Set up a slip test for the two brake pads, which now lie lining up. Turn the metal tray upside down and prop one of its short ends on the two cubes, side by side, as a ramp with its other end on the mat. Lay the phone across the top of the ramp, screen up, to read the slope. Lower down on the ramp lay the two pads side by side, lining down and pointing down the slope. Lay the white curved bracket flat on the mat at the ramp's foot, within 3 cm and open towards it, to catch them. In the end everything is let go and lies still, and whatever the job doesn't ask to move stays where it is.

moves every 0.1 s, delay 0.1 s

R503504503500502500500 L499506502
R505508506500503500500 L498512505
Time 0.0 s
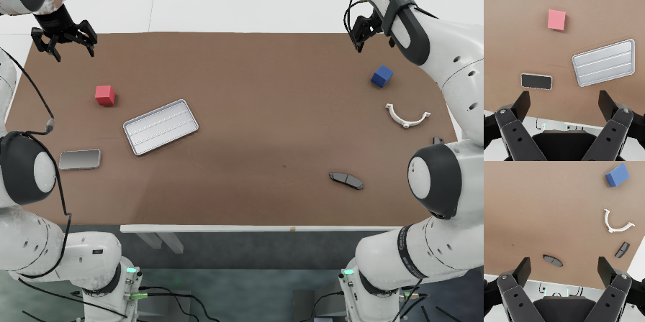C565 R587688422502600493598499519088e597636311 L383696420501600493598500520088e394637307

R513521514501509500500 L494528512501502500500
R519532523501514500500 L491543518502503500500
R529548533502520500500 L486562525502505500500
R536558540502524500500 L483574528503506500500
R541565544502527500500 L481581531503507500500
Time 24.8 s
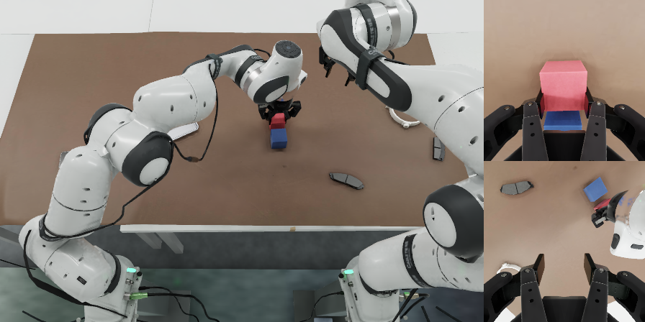C565 R565704410500600500414500551056e599633295 L529768415500600499600500509049e439671341

L499501493500500500525
L498500493500501500518
L498489495500501500505
L497480498
L495468499
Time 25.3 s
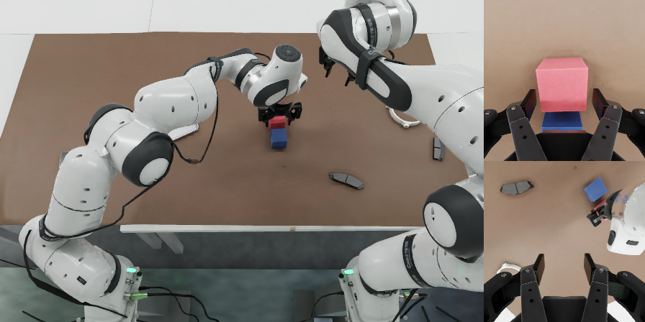C565 R565704410500600500414500551056e599633295 L529769413500600500600500508074e439671340

L491461499499501500500
L474461499497506498500
L458464501496511496500
L434472503493518493460
L418478503491523490460
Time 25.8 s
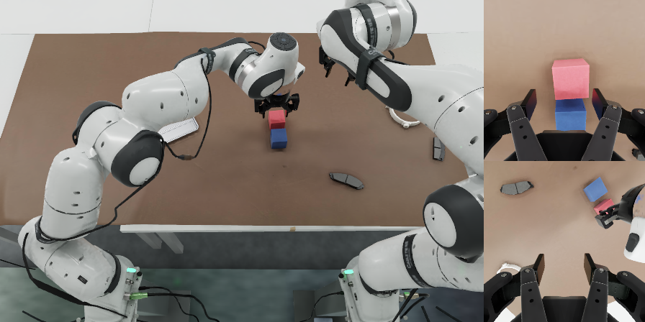C565 R565704410500600500414500551056e599633295 L524759416502600501600498503073e434665338

L409484502490526487460
L406488501491528486473
L408490499491529486488
L412490498492529485500
L416489499492529484500
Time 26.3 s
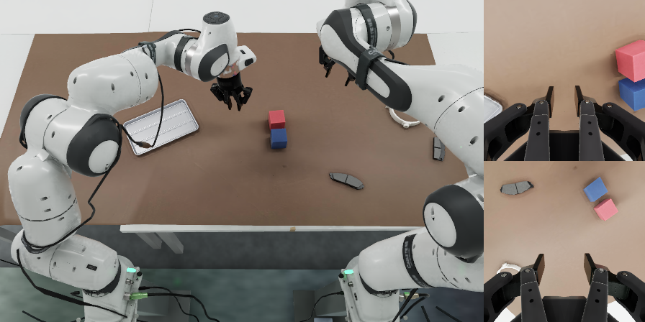C565 R565704410500600500414500551056e599633295 L488755421513598488595484473030e415653336

L417488499492530484500
L418486500491530484500
L420486501491530484500
L422486503491529483500
L424486507492529482500
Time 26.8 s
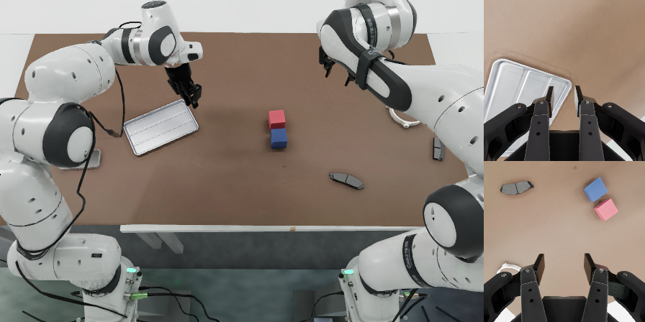C565 R565704410500600500414500551056e599633295 L452755422519594472576468444030e402650336

L428493511492528482500
L431502515492527482500
L446517516493522484500
L458530516494518487500
L478531513496513490500
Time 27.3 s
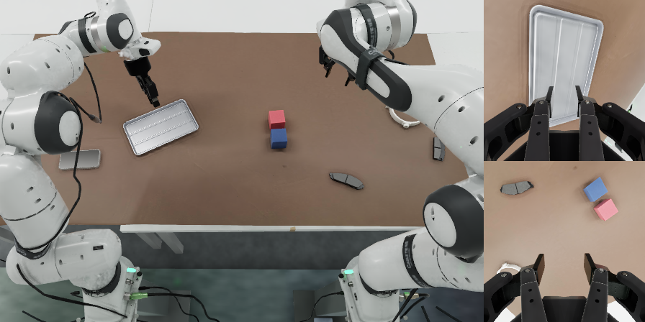C565 R565704410500600500414500551056e599633295 L420757424523587457549451428030e392655342

L491526510497509493500
L499512508499507495500
L501500508500505496500
L502494508501505496500
L502492508501504496500
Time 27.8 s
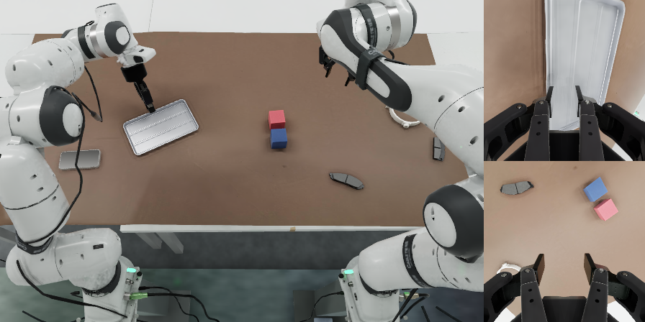C565 R565704410500600500414500551056e599633295 L418766425524585453544448427030e389660347

L502493506501504496500
L502494506501504496500
L502495504500504497500
L502497503499502498500
L502499502
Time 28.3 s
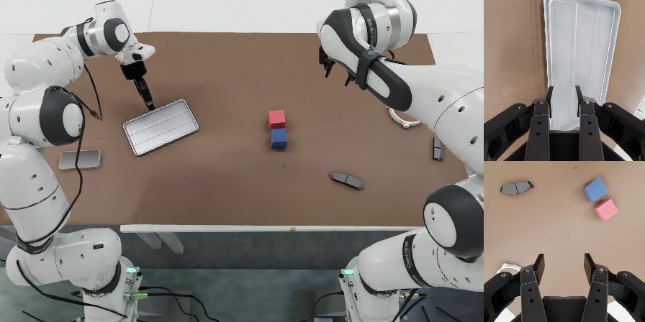C565 R565704410500600500414500551056e599633295 L418764426524585453541448425030e389661348

L501501501
hold
hold
hold
hold
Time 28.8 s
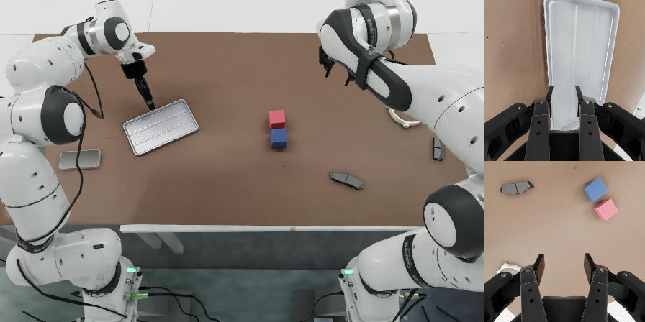C565 R565704410500600500414500551056e599633295 L418764426524585453540447425030e389662349

hold
L500502500
L500505500
L500505500
L500508500
L500510500
L500509501
L500510501
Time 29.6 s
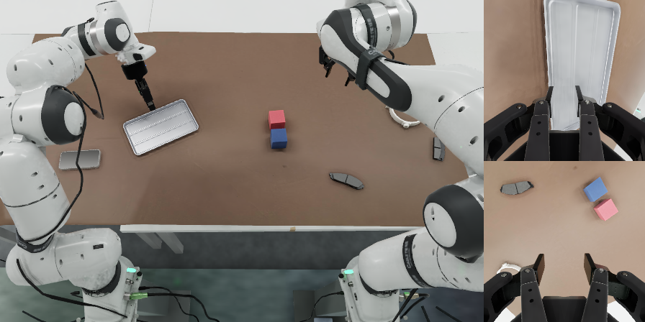C565 R565704410500600500414500551056e599633295 L418766426524584452540446426030e389662349

L499512502
L499510503
L499512503
L499513503
L499511503
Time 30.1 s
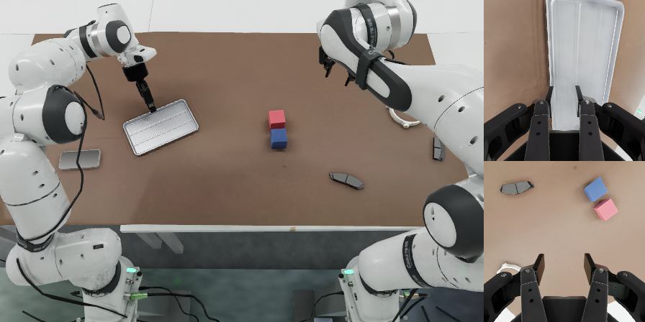C565 R565704410500600500414500551056e599633295 L418768426525584451540445426030e389663350

L499512502
L498513502
L498511502
L498511502
L498510501
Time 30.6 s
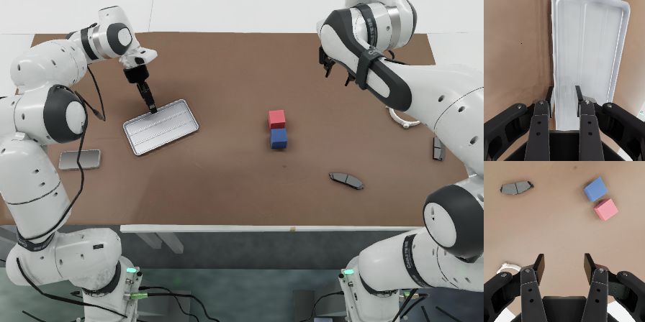C565 R565704410500600500414500551056e599633295 L419770426525584451540445427030e389664351

L498511501
L498511501
L498512501
L497512501
L497512500
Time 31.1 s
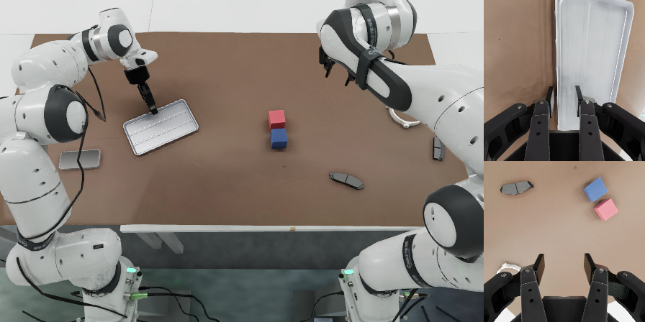C565 R565704410500600500414500551056e599633295 L419772426526583451540445427030e388665351

L500500500500500500500
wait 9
L499500501501500500500
L499499502502500501500
L499502502
L499506502
L498509502502500501491
L498511502502500501491
L498512502502500501483
L498512502502500501491
L499513502502500501484
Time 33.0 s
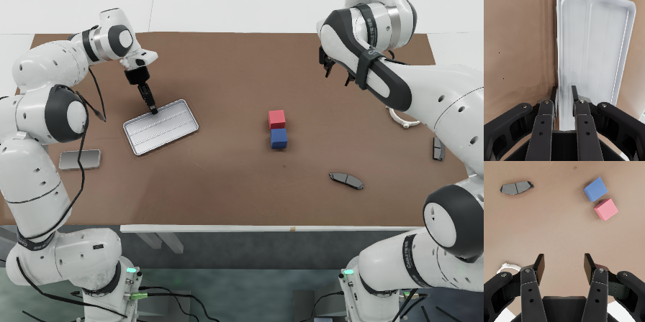C565 R565704410500600500414500551056e599633295 L419773427526584452540445426012e389665352

L499512501502500501492
L498510501502500501488
L498510501502500501495
L498510501
L498510501
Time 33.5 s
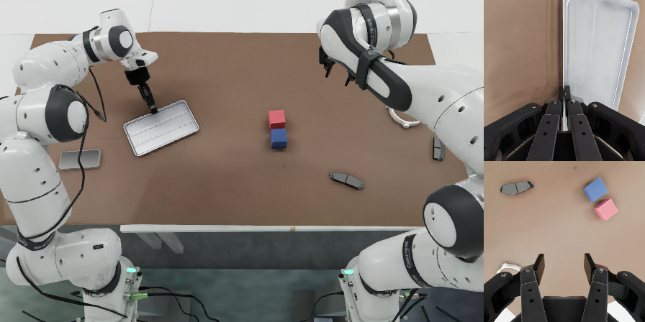C565 R565704410500600500414500551056e599633295 L419773427526584452540445426005e389665352

L498503501
L498495501
L498478501
L498460500
L503448496499494500496
L509443492496487500496
L522449483490472499496
L531457477485459498496
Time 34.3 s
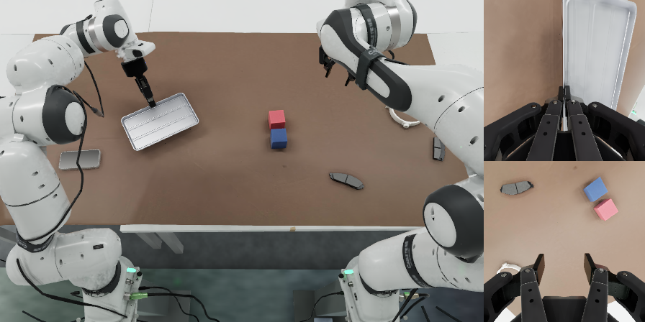C565 R565704410500600500414500551056e599633295 L420761427528583452543444429004e389662349

L537465471479450497496
L539471465475446497496
L540473462472445497496
L541474462469445498496
R494499500 L541474461465447497496
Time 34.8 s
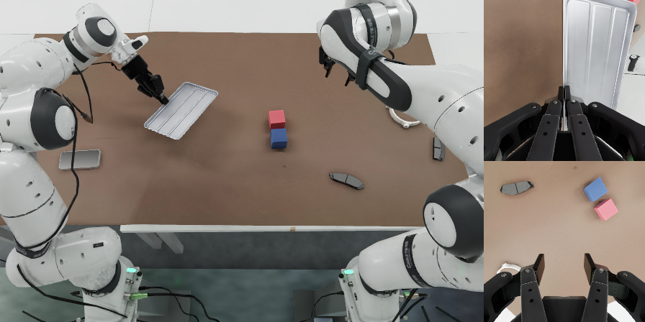C565 R565704410500600500414500551056e599633295 L438748419565564458567426490004e388654340

R487498500 L541474460462448496496
R467495500 L540475461458452494496
R449492501 L539476461455455492496
R427488502 L538476462452460490496
R412486504 L537477463450463488496
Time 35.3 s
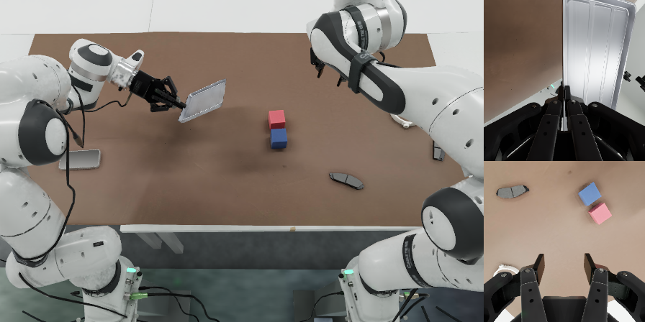C565 R554702409501600502414499551056e597634297 L456738408590536476543434562004e391645328

R403486504 L537477464449466486496
R401486505497500500500 L537476463448468484496
R401486507496501500500 L533478465453473485496
R403486508496501500500 L528481467458478486496
R403488509497501499500 L518485473468484490496
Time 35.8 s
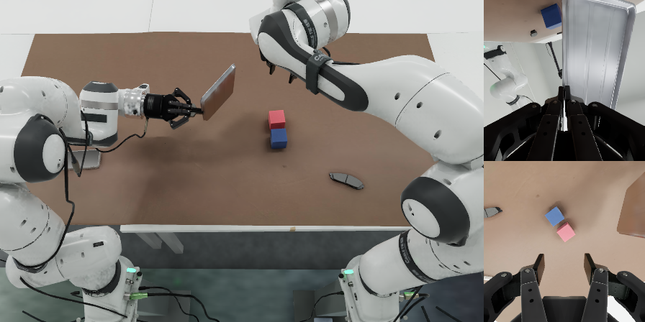C565 R519696407499600502414498551056e587637308 L472730400600505499502479598004e394641319

R403490510497500499500 L511488479476488493496
R410498509497500499500 L503491485485492497496
R418505509 L499493490490495499496
R441518509 L497495492493497500496
R461527507 L497496493495497500496
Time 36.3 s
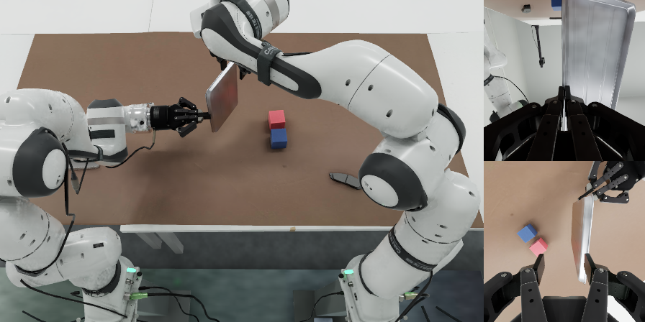C565 R490694408499600501414498550056e575644322 L475728396600499506494496600004e397639313

R479529505 L497496494495497500496
R489526502 L497496494496497500496
R492516500 L498496493497498501496
R494510498 L498497494
R495506498 L499498497
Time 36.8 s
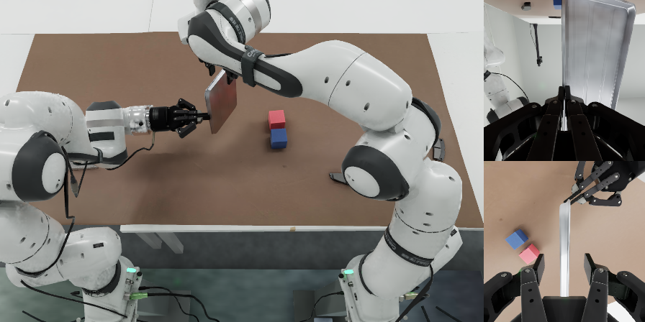C565 R484703410499600499414500551056e570649328 L475727394600500508492500600004e398638311

R495505498
R496505498
R496504498 L500502503
R497503499 L500503503
R499502501 L500503503
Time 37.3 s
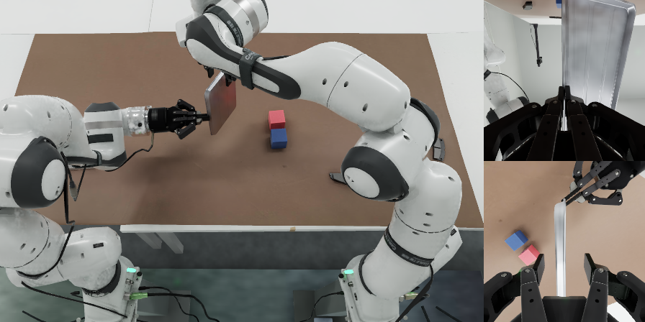C565 R483704409500600499414500551056e569649327 L474726393600500508492500600004e398637308

R500501502 L500503503
R501500502 L500502503
L501502502
L501501502
L501501502
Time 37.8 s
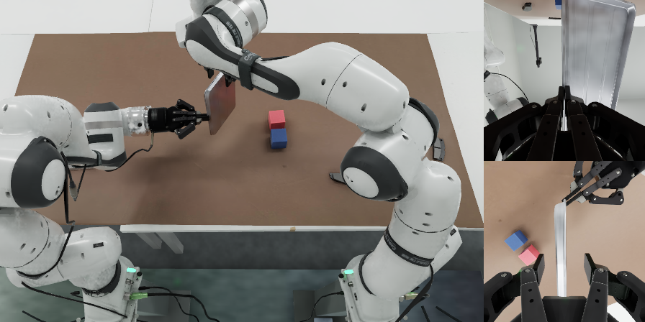C565 R483704409500600500414500551056e569649328 L474727394600501509491500600004e398637309

L501501502
L501501502
L501501502
L500501502
hold
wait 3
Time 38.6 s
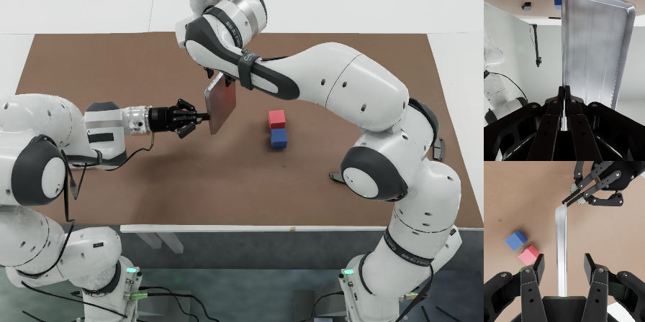C565 R483704409500600500414500551056e569649328 L474727394600500509491500600004e398638309

hold
hold
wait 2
R500500500500500500460
R500500500500500500460
R500500500500500500460
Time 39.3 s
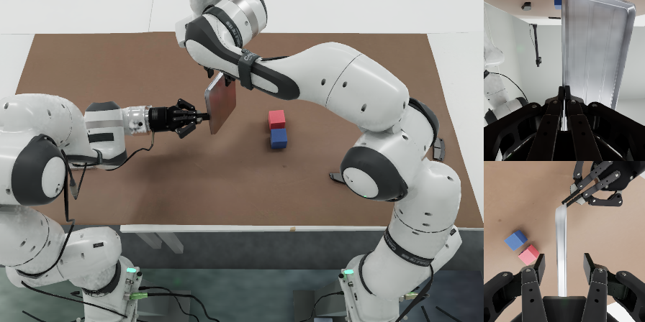C565 R483704409500600500414500551047e569649328 L474727394600500509491500600004e398638310

R500500500500500500461
R500500500500500500476
R500500500500500500487
R500500500500500500487 L501500498
R500500500500500500487 L501500498
L501500498
L501500498
L501500498500501500526
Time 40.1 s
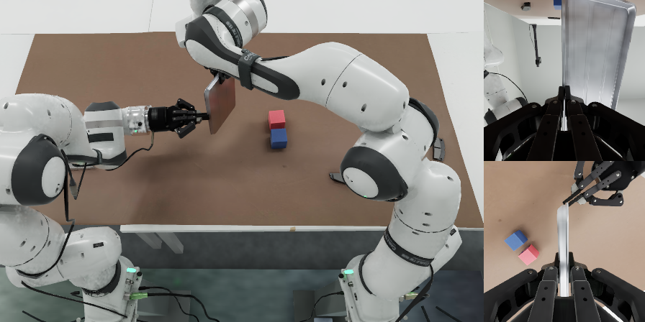C565 R483704409500600500414500551013e569649328 L474727395600500509491500600004e398638310

L501500498500501500526
L501500498500501500526
L501501498499500500513
R499499499500504500490 L493502498
R498499499500508500490 L486502498
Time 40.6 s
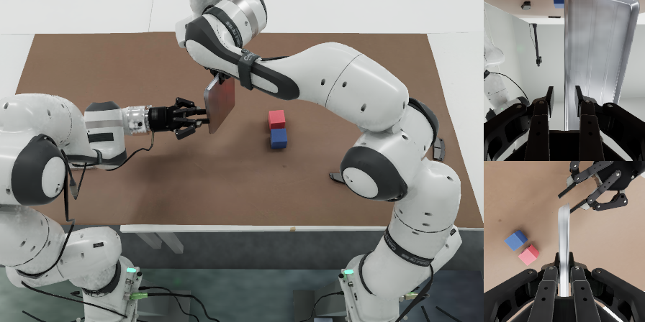C565 R483704409500600500414500551013e569649328 L474727394600500509491499600030e398638310

R496500498500521500490 L467504498499500503500
R494500497500532500490 L449506500498500506500
R492501496499544500490 L430513507497499515540
R490501495498551500490 L418517513496498524540
R489501496497556500490 L413521518495498533540
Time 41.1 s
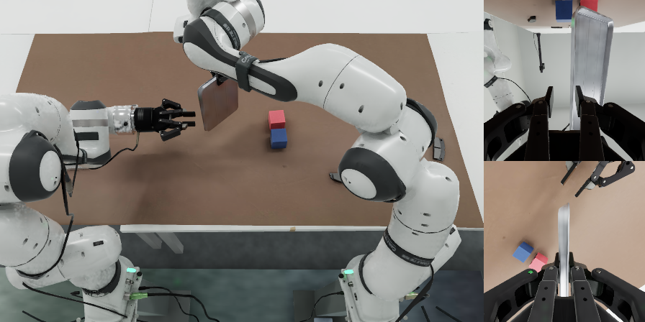C565 R481705408501600501441500581013e567650328 L457732395599511506494498600044e395637308

R489500496496558500490 L412524521495497539540
R489500497495559501490 L412525517495497542532
R490500498495559502490 L412527512496496542519
R493502499494560503490 L411527503496496541507
R495504499493560503490 L410528496496495541500
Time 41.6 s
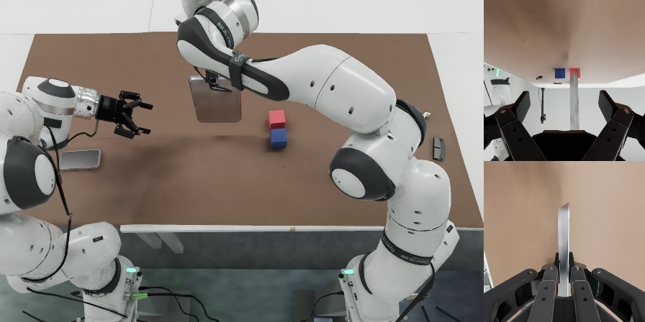C565 R479706408500600498506502600013e565652329 L426743399583556505496499600088e395636302

R499506499492559504490 L410527487496495540500
R501508499492559505490 L411525481497495539500
R505513498492559507490 L413525472497495537500
R511517495492559509490 L415525465498495537500
R522522487491557513490 L418526459498495536500
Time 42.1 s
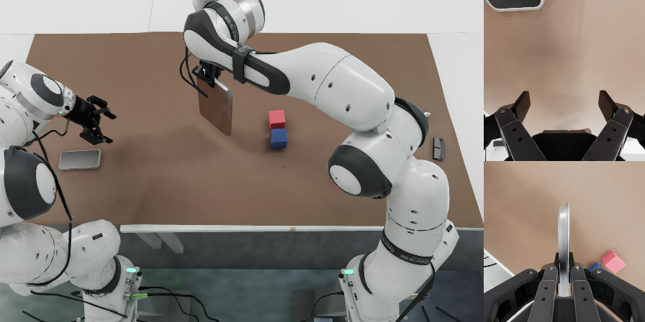C565 R477711411490599493578512562013e567650328 L388756394540592501496500600088e397635296

R533525480491556517490 L421525456499495535500
R546528474491545522490 L433527460499495530500
R557531471492535525490 L445530465500495525500
R568533473492522529490 L465527475500496517500
R575535478494513532490 L479524484501496511500
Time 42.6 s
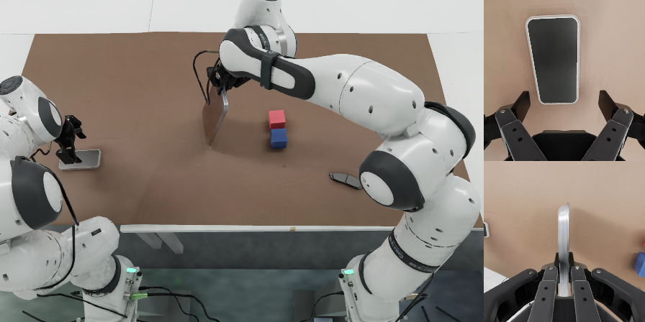C565 R484722410464593494592537516013e578642320 L365766382507600499495501600088e401635292

R575537484496507535490 L490515491501496506500
R572538489498505536490 L494509496501496504500
R563542492498504536490 L496505498500496503500
R556545492498503535490 L496503500500496502500
R544545493497502532490 L496503500500496502500
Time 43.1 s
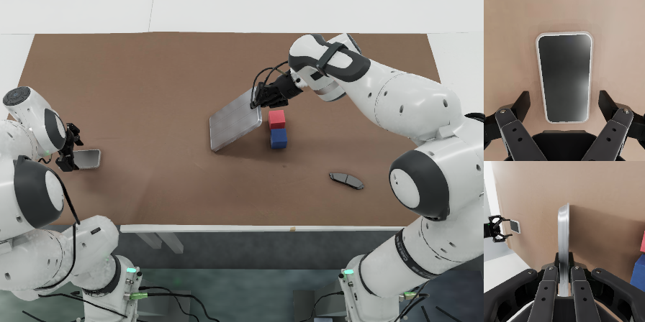C565 R509738408425566493566575506012e589638315 L362770379502600500495500600088e401635292

R534544497497501530490 L495503500500496502500
R520535500498501523490 L496503500500497501500
R512527502498501518490 L498503499
R504516502499501510490 L499502499
R500507502499501505490
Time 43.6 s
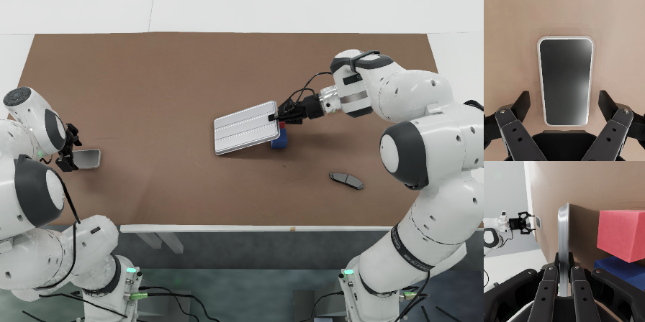C565 R521752406408539491539592504012e590642327 L361771379500600500492500600088e401635292

R498502502500501503490
R497500501
R498500501
R498500501
R498500501
hold
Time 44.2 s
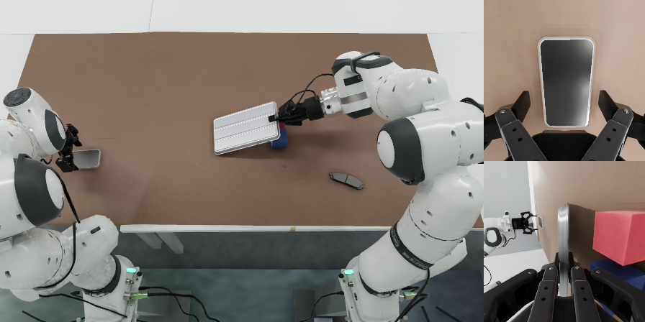C565 R520753407407537491537593503013e590644329 L361771379500600500492500600088e401635293

hold
hold
hold
hold
hold
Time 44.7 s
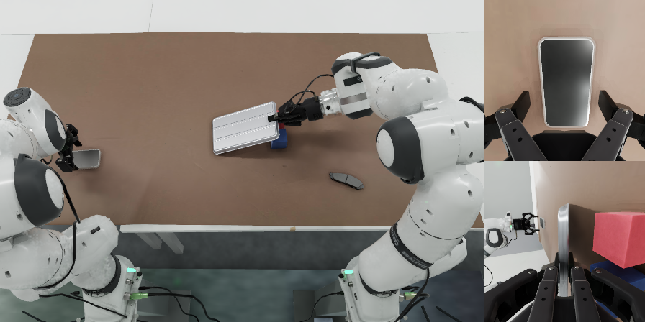C565 R520753407407536492536593503012e590644330 L361771379500600500492500600088e401635293

hold
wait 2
R500498499500500496514 L500504501
R499497499500500492509 L500508501
R498497499501500486514 L500512501
R497496498501500481505 L500515501
